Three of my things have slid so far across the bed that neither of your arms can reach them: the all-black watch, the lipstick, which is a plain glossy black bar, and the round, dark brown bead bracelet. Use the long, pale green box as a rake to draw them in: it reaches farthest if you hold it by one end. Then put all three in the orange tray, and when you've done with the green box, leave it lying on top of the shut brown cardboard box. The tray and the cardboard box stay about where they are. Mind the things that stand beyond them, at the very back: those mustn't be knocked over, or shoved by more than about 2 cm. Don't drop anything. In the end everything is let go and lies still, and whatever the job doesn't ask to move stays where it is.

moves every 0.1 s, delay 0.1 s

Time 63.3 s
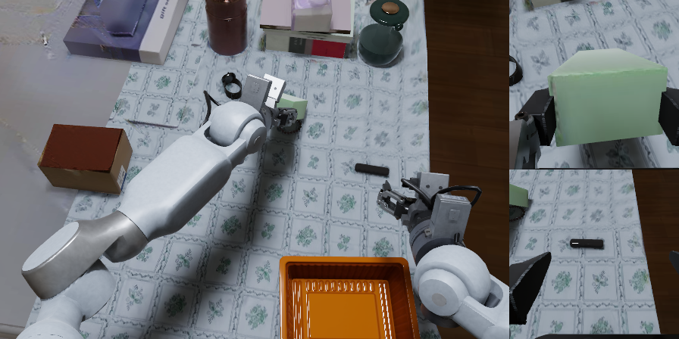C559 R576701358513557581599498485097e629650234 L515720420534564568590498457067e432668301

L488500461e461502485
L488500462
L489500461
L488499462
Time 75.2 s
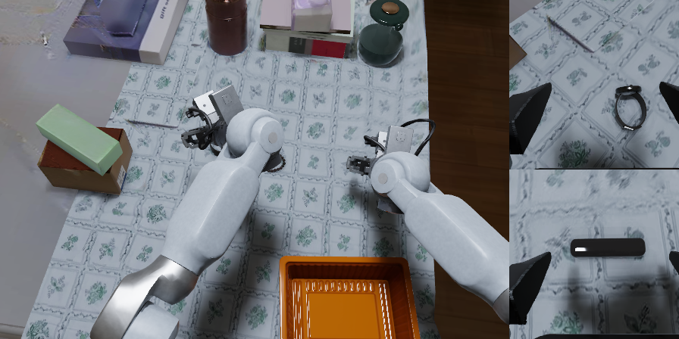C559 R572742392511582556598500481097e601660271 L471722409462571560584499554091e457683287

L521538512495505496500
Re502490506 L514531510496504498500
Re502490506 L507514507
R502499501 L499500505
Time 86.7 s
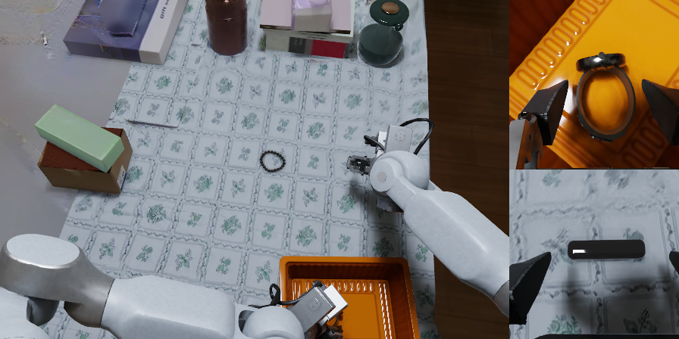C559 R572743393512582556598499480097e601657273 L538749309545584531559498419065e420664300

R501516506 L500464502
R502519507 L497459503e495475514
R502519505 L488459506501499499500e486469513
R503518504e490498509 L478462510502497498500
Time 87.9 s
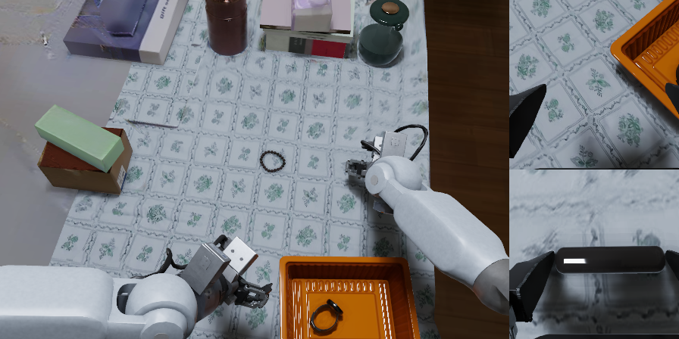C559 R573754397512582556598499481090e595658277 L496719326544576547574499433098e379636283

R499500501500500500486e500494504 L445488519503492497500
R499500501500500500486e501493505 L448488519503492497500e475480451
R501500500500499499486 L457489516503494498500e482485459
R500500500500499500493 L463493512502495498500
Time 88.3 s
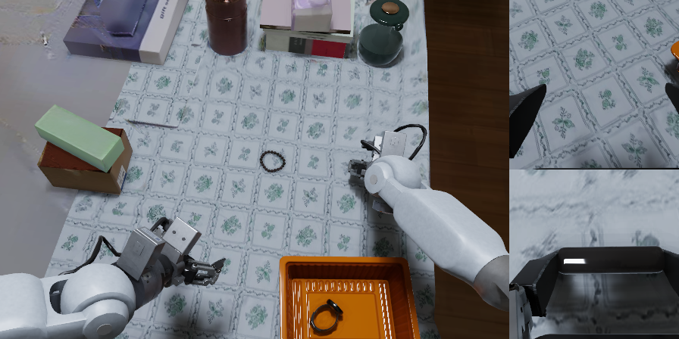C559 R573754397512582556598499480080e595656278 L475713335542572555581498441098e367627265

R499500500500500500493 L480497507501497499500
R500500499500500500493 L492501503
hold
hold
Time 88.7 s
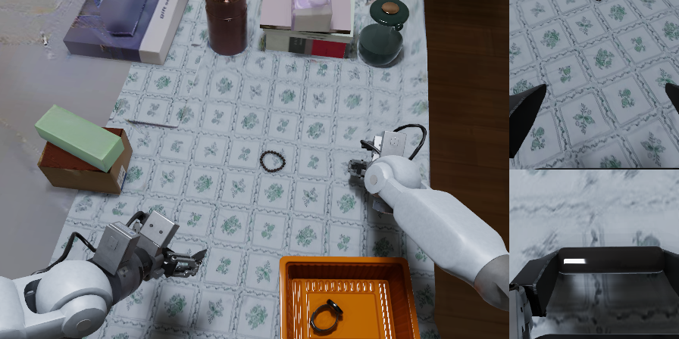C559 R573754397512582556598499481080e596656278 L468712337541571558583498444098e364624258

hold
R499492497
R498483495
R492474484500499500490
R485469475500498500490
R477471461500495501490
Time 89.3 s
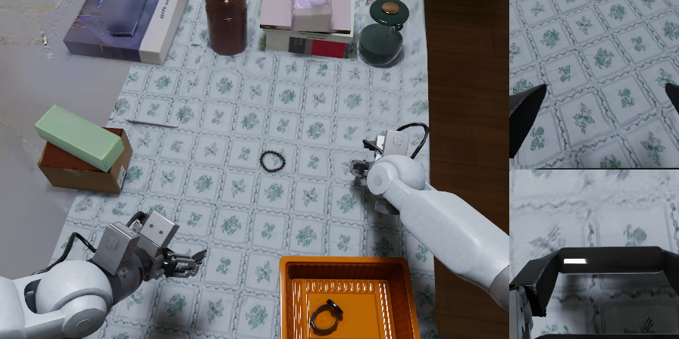C559 R573747392513582556598498480080e601654275 L468712337541571558583498444098e364624258

R471474452500494501490
R470479446500494501490
R467480445500494502490
R469482443500494501490
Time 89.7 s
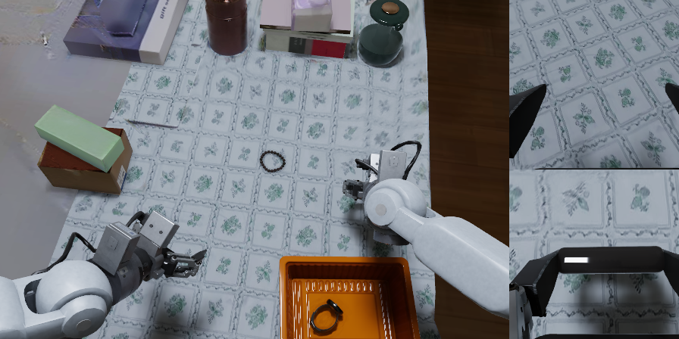C559 R564737373509582556599498486080e613652265 L468712337541571558583498444098e364624258

R470483443500494501490
R470486442499494501490
R471489441499494501490
R471494442499494501490e507511477
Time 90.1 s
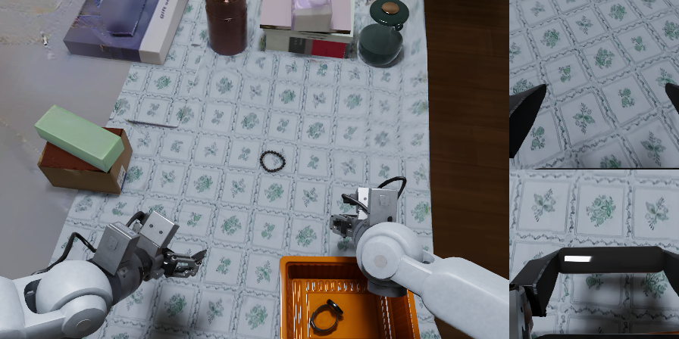C559 R553731351505583556600498493080e619652256 L468712337541571558583498444098e364624258

R473498443499495500490e503515478
R476508452500497501490
R480515460500497501490
R488526470
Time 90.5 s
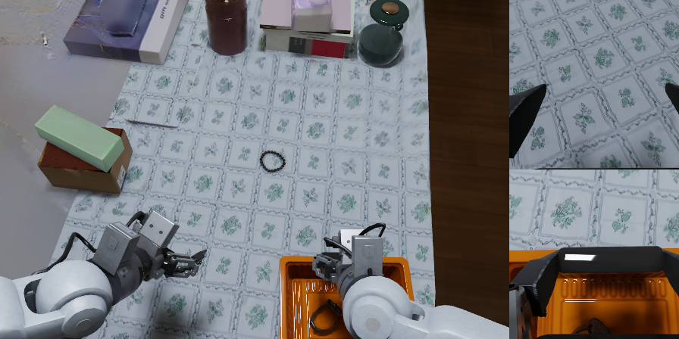C559 R543732331502583556600499499080e620656249 L468712337541571558583498444098e364624258

R493530481
R496532491
R498532495e492515493
R500526499e493513493
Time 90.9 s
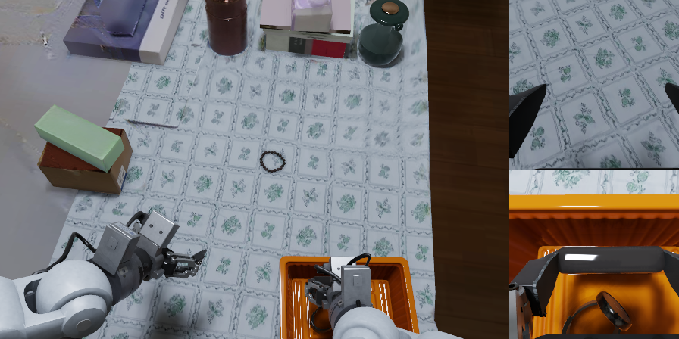C559 R540745324501583556600499500080e619661246 L468712337541571558583498444098e364624258

R500522499
R500514501
R500511500
R499506500
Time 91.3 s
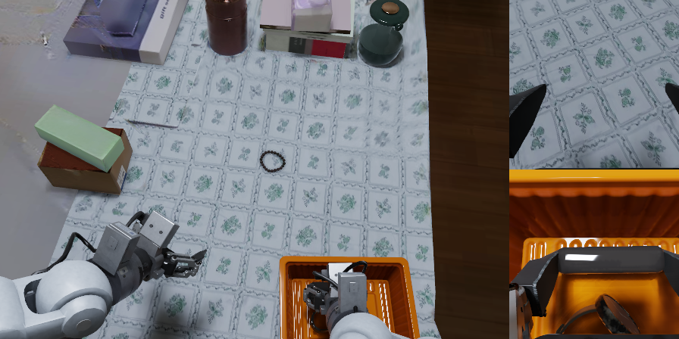C559 R540751324501583556600499500080e617664244 L468712337541571558583498444098e364624258

R499503500
hold
hold
R499500500500500500519
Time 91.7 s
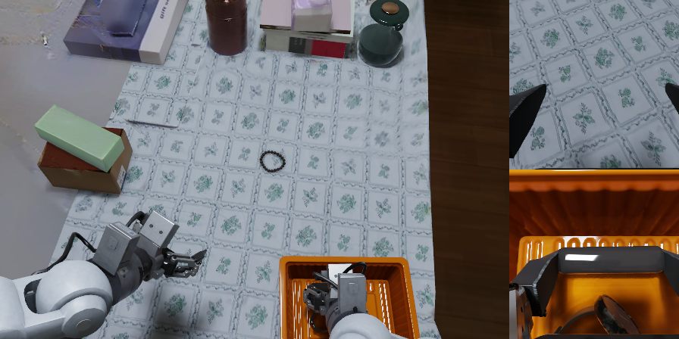C559 R540752324501583556600499500080e617664244 L468712337541571558583498444098e364624258

R499500500500500500519
R499500500500500500515
hold
hold
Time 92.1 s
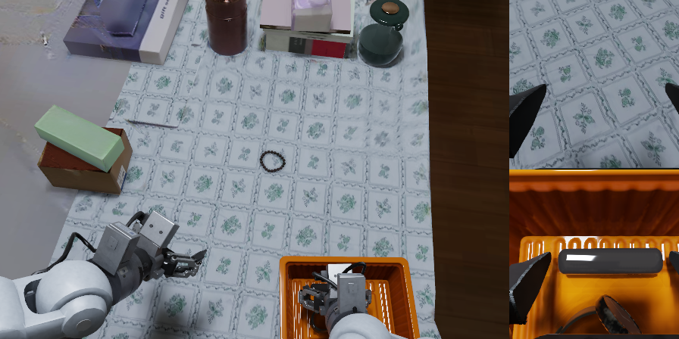C559 R540752324501583556600499500097e616664244 L468712337541571558583498444098e364624258

hold
hold
R500489500
R500477500
R499463504
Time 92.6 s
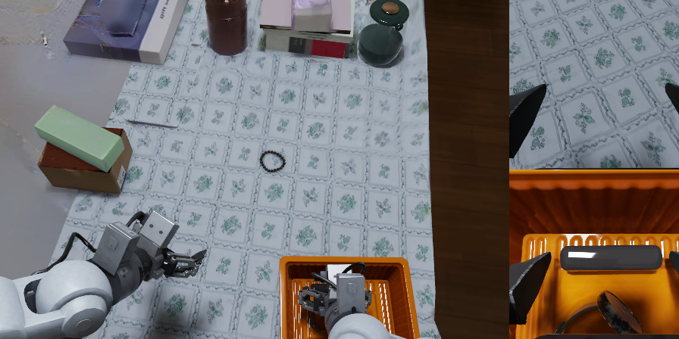C559 R540750323502584555600498500097e617664245 L468712337541571558583498444098e364624258

R498457507
R493460519503497501500
R489466529504495501500e498496510
R485480543504493501500e491501516
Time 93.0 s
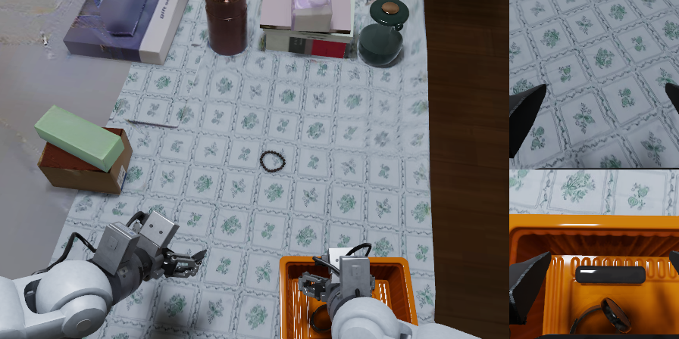C559 R538734329500582557600498503097e617660249 L468712337541571558583498444098e364624258

R479490554504492502500
R482500562504492501500
R482505564505492500500
R484509564505492500500
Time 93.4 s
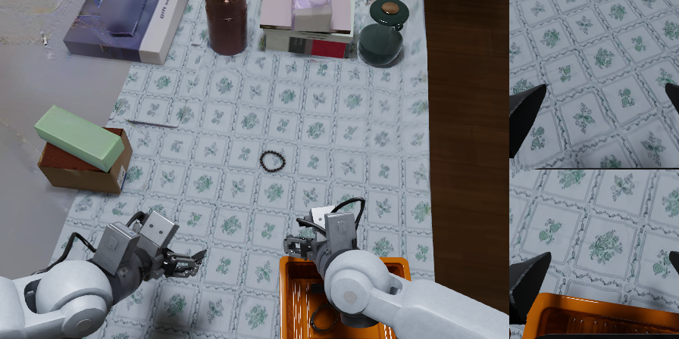C559 R528732353489578561599500517097e611661259 L468712337541571558583498444098e364624258

R483512562504491500500
R485513563504492500500
R485515562504492500500
R487517559504493499500
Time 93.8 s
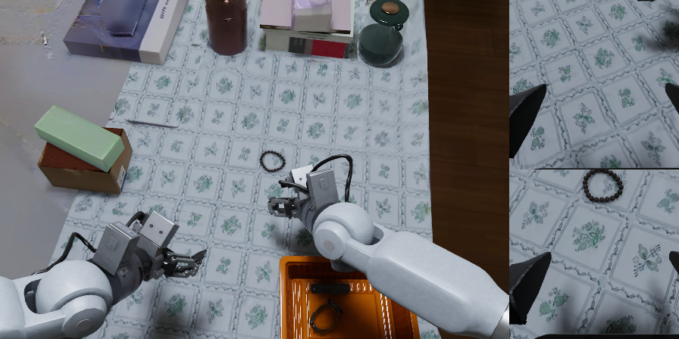C559 R519737378478574564595501531097e600660271 L468712337541571558583498444098e364624258

R489519557503493499500
R491518547503494499500
R497515540503497499500
R501510522
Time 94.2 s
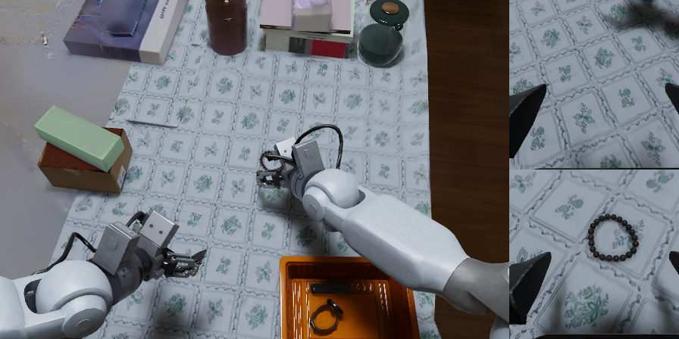C559 R513743398472571565592499540097e588658281 L468712337541571558583498444098e364624258

R505504508
R504500502
hold
hold
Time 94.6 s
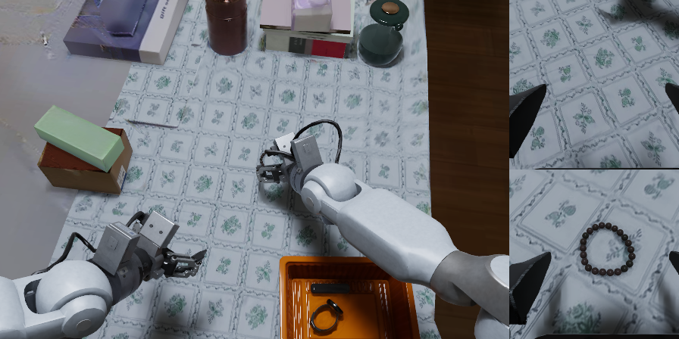C559 R514744400473571565592499540097e584658283 L468712337541571558583498444098e364624258

hold
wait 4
R499506503
R497511506
R496515506
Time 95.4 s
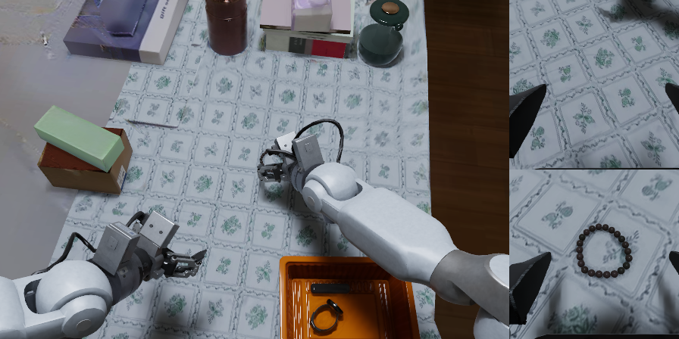C559 R514746401473570566592498540097e583658284 L468712337541571558583498444098e364624258

R496515505
R499513504
R499510503
R498509503
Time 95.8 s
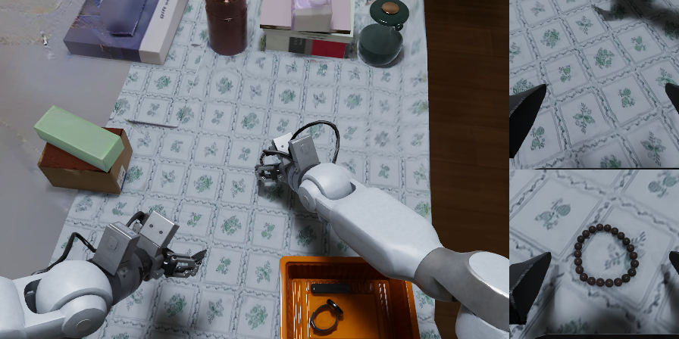C559 R513750403473571565592498540097e578659285 L468712337541571558583498444098e364624258

R497509502
R498508502
R498508502
R498506501
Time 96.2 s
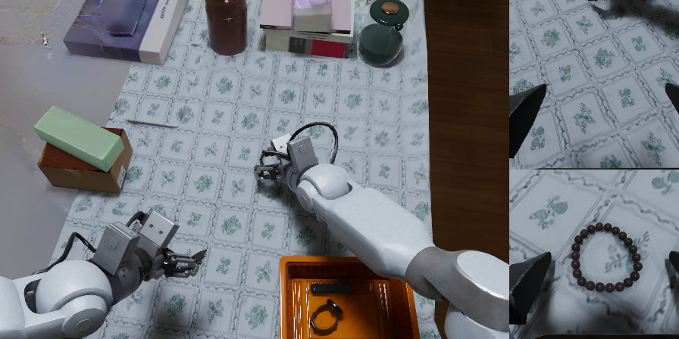C559 R512752405473571565592498540097e575660286 L468712337541571558583498444098e364624258

R498504500499500500493
R499502499499500500493
R498501499500500500486
R498501499500500500486
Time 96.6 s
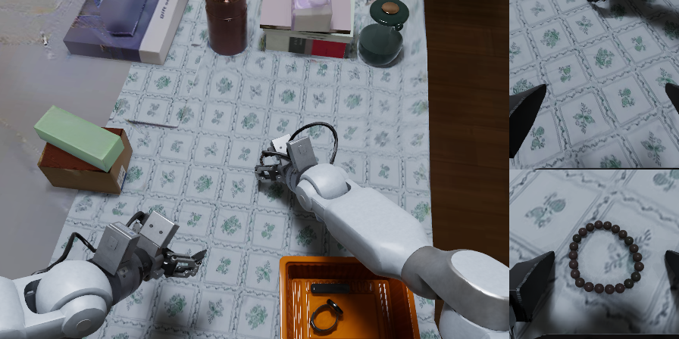C559 R512754405473571565592498540090e573660286 L468712337541571558583498444098e364624258

R498500499500500500486
R498500499500500500486
R498501499500500500486
R499501499500500500486
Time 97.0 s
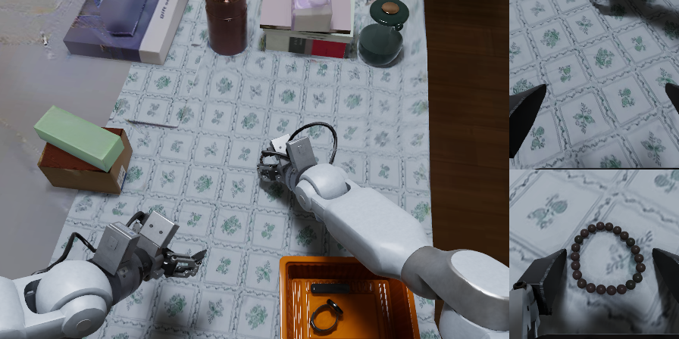C559 R512753405473571565592498540071e573660286 L468712337541571558583498444098e364624258

R500501499500500500486
R500502499499500500486
R500502499499500500486
R501502499500500500486
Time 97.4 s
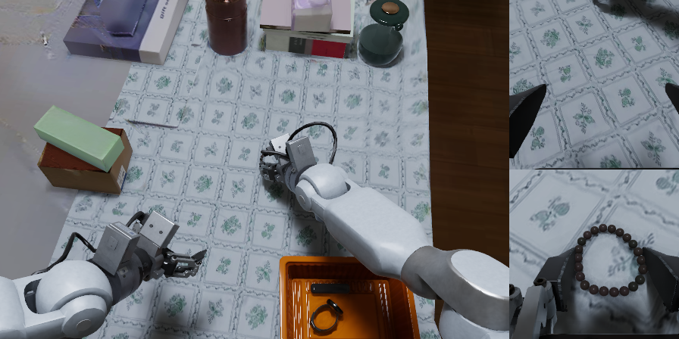C559 R512753405472570565592499540058e573660286 L468712337541571558583498444098e364624258

R501502499500500500493
R500502498499500500493
R500502498499500499493
R500502498
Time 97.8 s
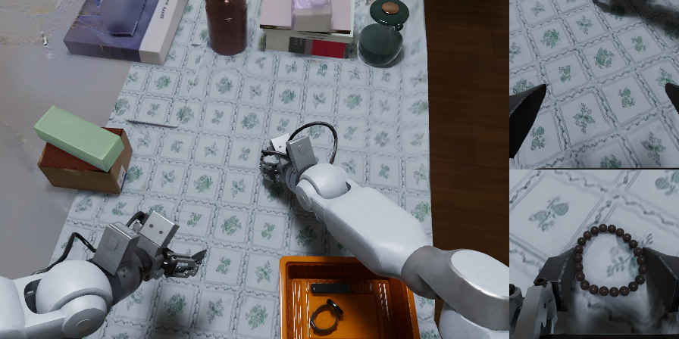C559 R512753405472570565592499540058e573660286 L468712337541571558583498444098e364624258

R500502499
R500502499
R500502498
R500502498
R499502498
R499502498
R500502498
R500502499
R499502499
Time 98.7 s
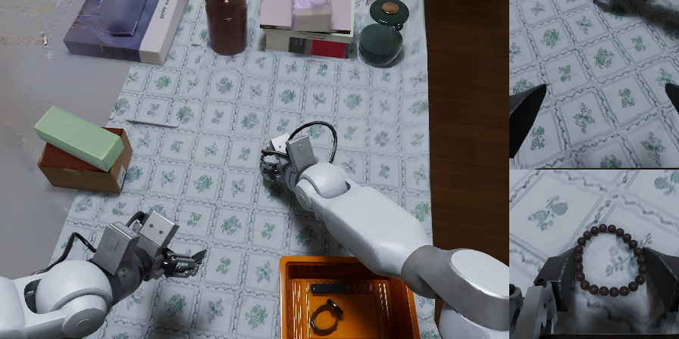C559 R512753405473571565592498540058e574660286 L468712337541571558583498444098e364624258

R500502499
R501493496
R503484493
R507475482499502501490
R510468473499503501490
R512469458498503501490
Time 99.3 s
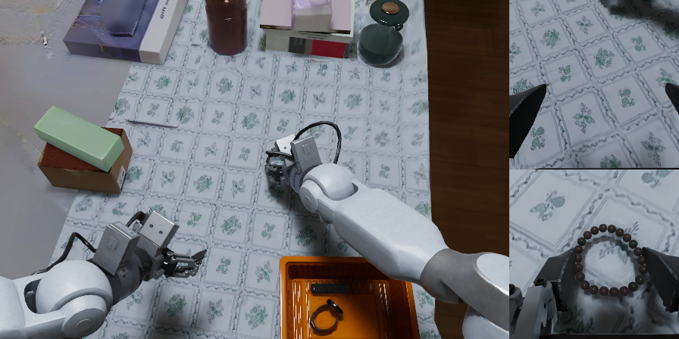C559 R516748399476573564593498537058e583659283 L468712337541571558583498444098e364624258

R513473448497504501490
R515477443497505501490
R515479442497505501490
R516482441496505501490
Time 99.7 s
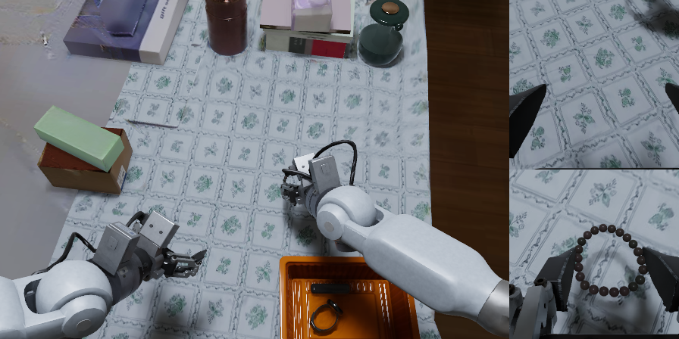C559 R525739379482576563596498529058e601658271 L468712337541571558583498444098e364624258

R517483442496505500490
R519483442497505500490e532489471
R519483442497505501490e532486471
R521484441496505500490
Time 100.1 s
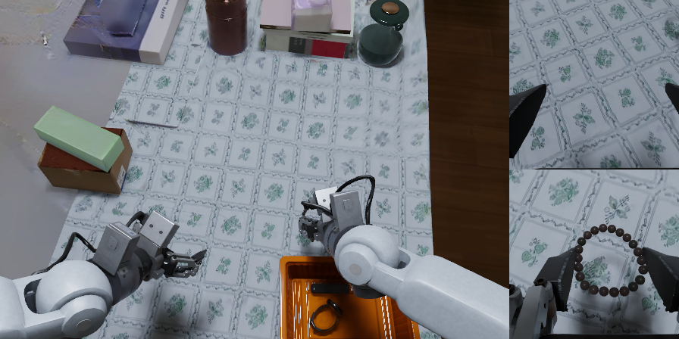C559 R535734354488580559598499520058e615656258 L468712337541571558583498444098e364624258

R520484441496505500490
R520485442497506500490
R521487442496506500490
R520493442496505500490
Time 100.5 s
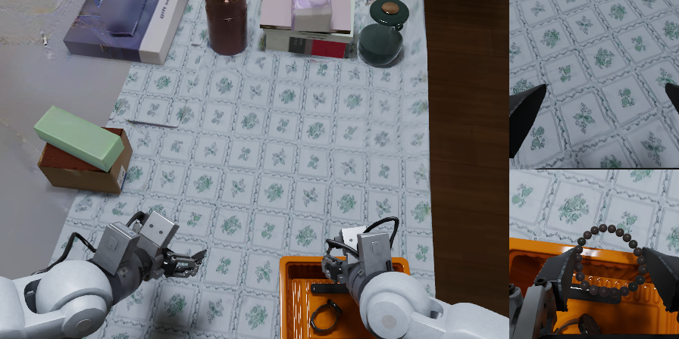C559 R546729327495584554599499510058e626650243 L468712337541571558583498444098e364624258

R521496445497505500490
R518507449497504500490
R516514456498503500490
R511524468
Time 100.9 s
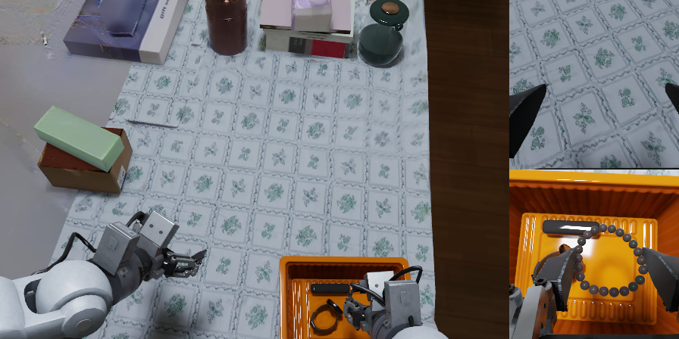C559 R553730309499586552600498504058e632646231 L468712337541571558583498444098e364624258

R507529479
R505531490e497511490
R504532495e495514493
R501526500
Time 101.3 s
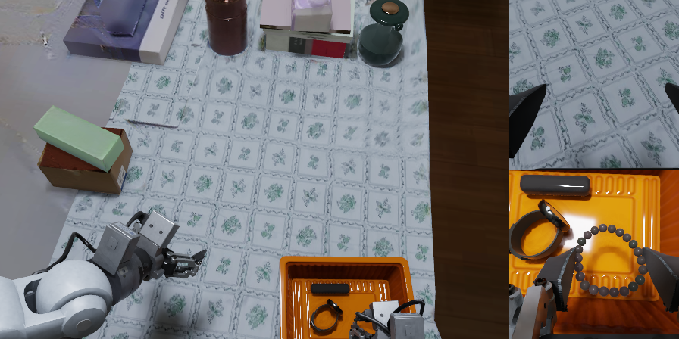C559 R555741301499586551600499504058e632646226 L468712337541571558583498444098e364624258

R501521501
R501515501
R500511500
R499505501
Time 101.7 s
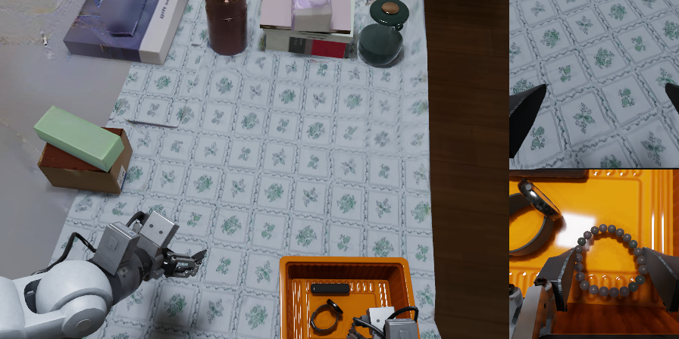C559 R556749301499586550600499504058e631650226 L468712337541571558583498444098e364624258

R499502501
R499500502
R499499502
R499499501
R499499501
R499499501
R499499501
R499499501
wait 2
R499499501500500500520
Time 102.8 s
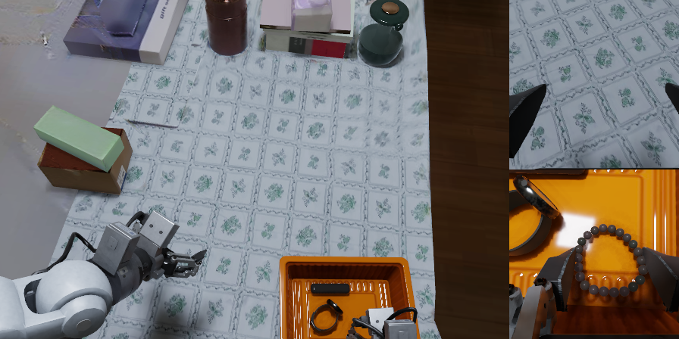C559 R556750301499586550600499504058e630650226 L468712337541571558583498444098e364624258

R499499501500500500520
R499500501500500500515
R500500501500500500505
hold
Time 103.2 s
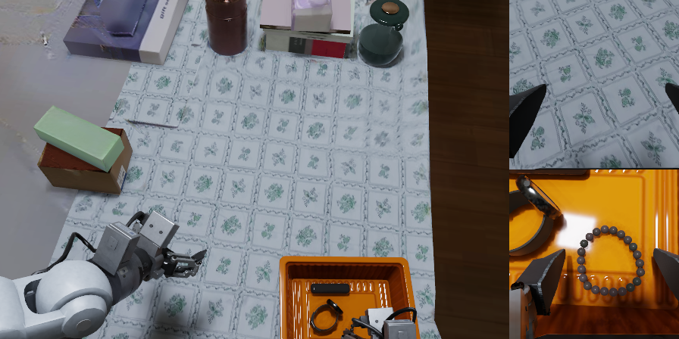C559 R555750301499586551600499504076e630650226 L468712337541571558583498444098e364624258

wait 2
R501490500
R501480500
R501467502
R501461502
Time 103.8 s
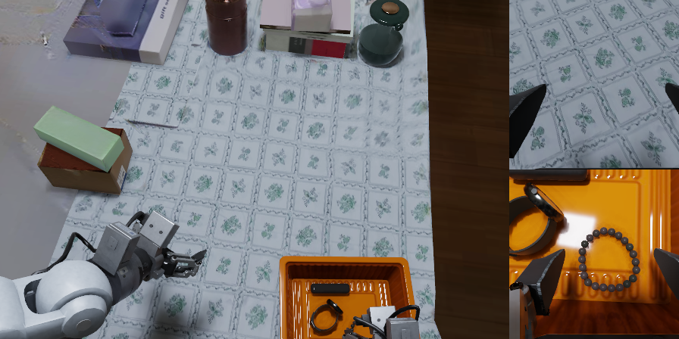C559 R556745300499587550600499504076e632648225 L468712337541571558583498444098e364624258

R508459503
R515460503
R526464505501500500521
R533468505501500500521
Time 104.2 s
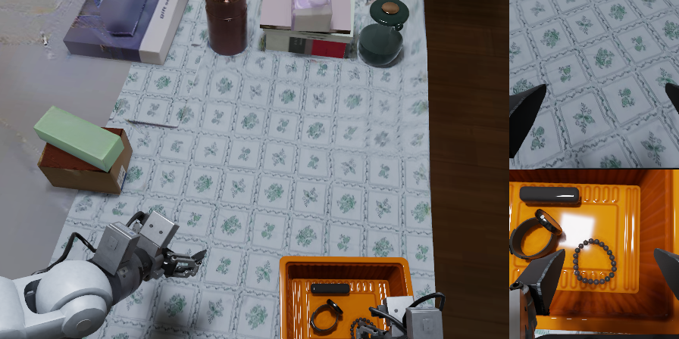C559 R561728301498587550600500504083e636635219 L468712337541571558583498444098e364624258

R543474506501501499515
R546477506
R546479505
R545481505
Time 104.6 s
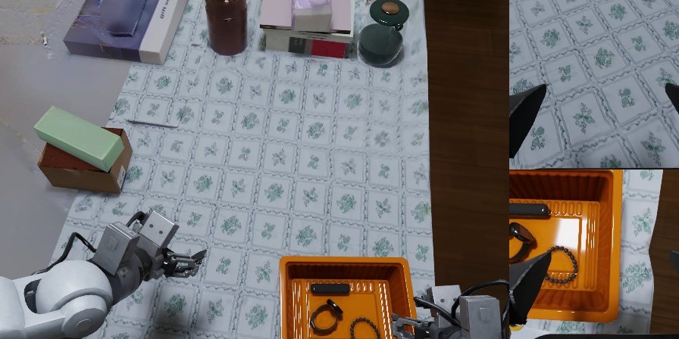C559 R576720302498587550600500504097e639620209 L468712337541571558583498444098e364624258

R538484505
R534487504
R519493503
R509497502
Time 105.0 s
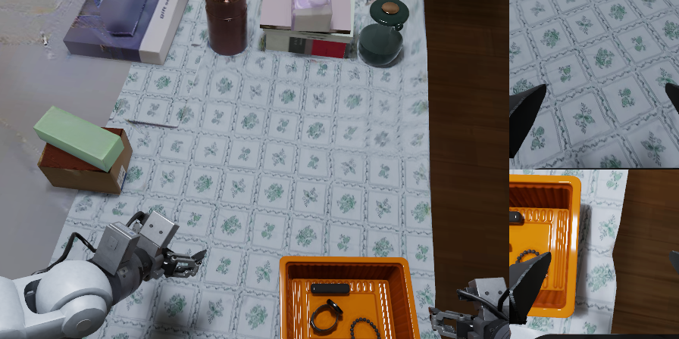C559 R590714302499586550600499503097e638609200 L468712337541571558583498444098e364624258

hold
hold
hold
hold
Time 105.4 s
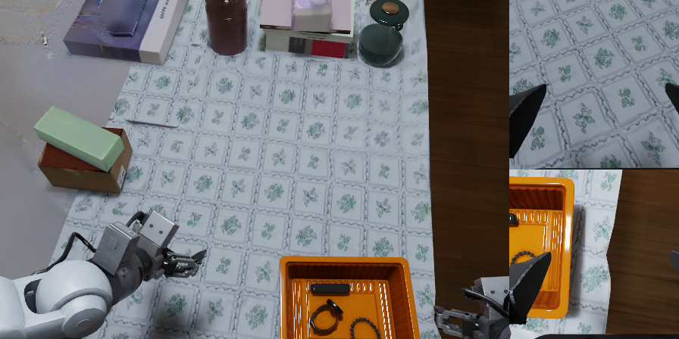C559 R591714303500586550600499503097e638608199 L468712337541571558583498444098e364624258

hold
hold
hold
hold
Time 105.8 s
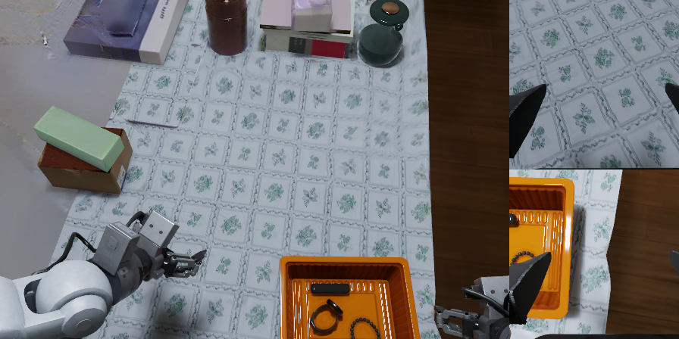C559 R591714303500586550600499503097e638608199 L468712337541571558583498444098e364624258

hold
hold
hold
hold
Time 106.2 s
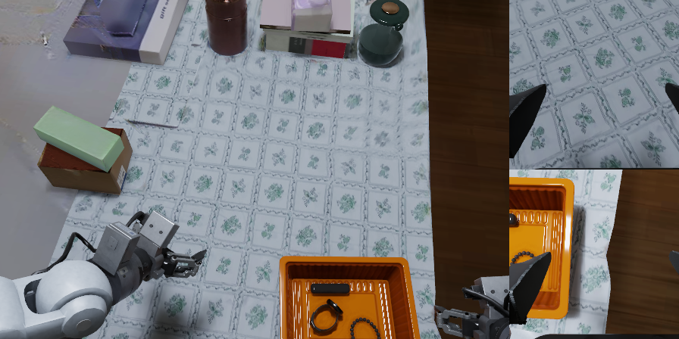C559 R591714303500586550600499503097e638608199 L468712337541571558583498444098e364624258

done
